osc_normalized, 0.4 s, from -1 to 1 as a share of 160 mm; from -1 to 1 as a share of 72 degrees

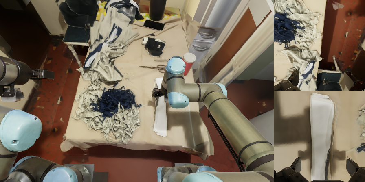R 411 -170 130, 0 -1 -100, 9 100 -1, 87. L 371 370 421, 49 1 -87, -1 100 1, 87. Camera 30 8 931, 48 -2 -88, -1 -100 2

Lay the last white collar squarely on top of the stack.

[0.237, -0.025, 0.516, 0.000, 0.000, 0.000, -1.00, 0.000, 0.000, 0.000, 0.000, 0.000, 0.000, -0.99]
